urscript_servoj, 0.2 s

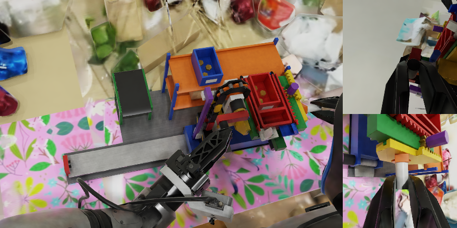R joints -40 -94 84 -6 4 -32 -19, 236 -195 134, 61 58 -54, 69 -6 72, 12. L joints -57 65 -108 -25 32 13 62, 203 4 197, 46 -86 24, -1 -27 -96, 12. Camera 20 194 715, 40 -21 -89, -28 -95 10
servoj([-0.6948, -1.6417, 1.4631, -0.1117, 0.0717, -0.5535, -0.3361]) # right
rq_move(216) # right
servoj([-1.0029, 1.1357, -1.8829, -0.4325, 0.5588, 0.2283, 1.0746]) # left
rq_move(217) # left

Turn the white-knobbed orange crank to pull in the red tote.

servoj([-0.6970, -1.6388, 1.4648, -0.1038, 0.0663, -0.5589, -0.3230]) # right
rq_move(229) # right
rq_move(234) # left
